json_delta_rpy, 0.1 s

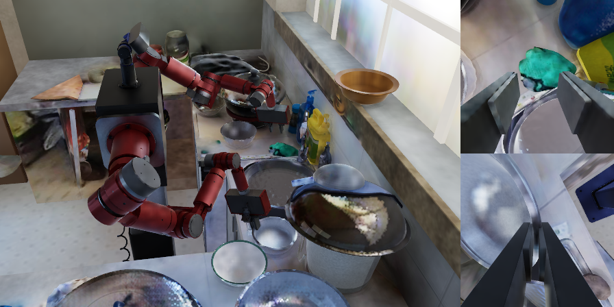R 396 -174 64, 27 -19 -94, -77 54 -33, 5. L 604 390 125, 26 22 -94, 85 -51 12, 40. Camera 153 -1248 1134, 11 82 -56, 99 -14 0

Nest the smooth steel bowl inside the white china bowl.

{"right": {"position": {"x": -2.3, "y": 6.0, "z": 18.3}, "rotation": {"roll": -0.2, "pitch": 0.2, "yaw": -0.1}, "grip": 0.00}}
